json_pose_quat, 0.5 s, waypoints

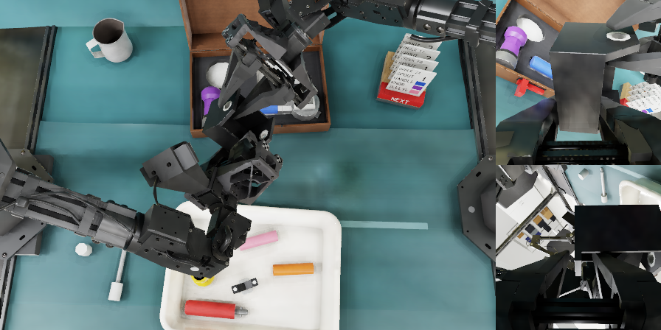R 110 27 222, -53 70 -47, -30 -68 -67, 24. L 76 17 164, 90 -14 -42, 18 -74 64, 29. Camera -159 -11 792, 30 3 -95, 2 -100 -2
{"right": {"position": [0.110, 0.027, 0.222], "rotation": [0.399, -0.857, 0.026, 0.323], "gripper": 0.024}, "left": {"position": [0.076, 0.017, 0.164], "rotation": [0.246, 0.801, 0.260, 0.480], "gripper": 0.029}}

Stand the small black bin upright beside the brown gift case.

{"right": {"position": [0.112, 0.030, 0.222], "rotation": [0.403, -0.856, 0.024, 0.323], "gripper": 0.000}, "left": {"rotation": [0.247, 0.801, 0.259, 0.480], "gripper": 0.000}}
